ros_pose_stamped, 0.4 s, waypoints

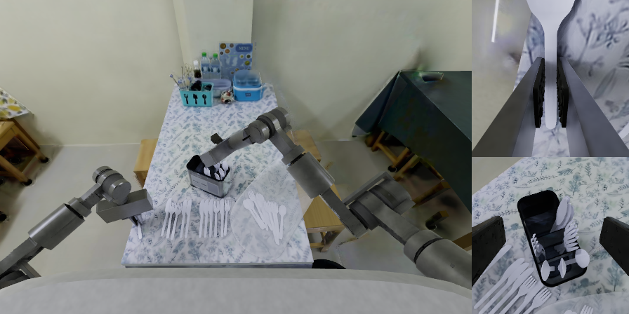R 618 89 248, 46 45 -76, 70 -71 0, 79. L 454 393 13, 0 0 -100, 34 -94 0, 9. Base. Head 0 49. Camera 61 2 868, 66 0 -76, 0 -100 0
right_pose: {position: {x: 0.6180, y: 0.0890, z: 0.2475}, orientation: {x: -0.869, y: -0.356, z: -0.317, w: 0.131}}
right_gripper: {position: 0.0789}
left_pose: {position: {x: 0.4540, y: 0.3928, z: 0.0126}, orientation: {x: 0.985, y: 0.173, z: -0.001, w: 0.001}}
left_gripper: {position: 0.0085}
base: {forward: 0.0000, left: 0.0000, turn_left: 0.000}
head: {pan: 0.000, tilt: 0.849}

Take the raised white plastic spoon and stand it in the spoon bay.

right_pose: {position: {x: 0.6147, y: 0.0909, z: 0.2482}, orientation: {x: -0.873, y: -0.348, z: -0.311, w: 0.144}}
right_gripper: {position: 0.0405}
left_pose: {position: {x: 0.4535, y: 0.3890, z: 0.0328}, orientation: {x: 0.985, y: 0.173, z: -0.001, w: 0.002}}
left_gripper: {position: 0.0000}
head: {pan: 0.000, tilt: 0.847}
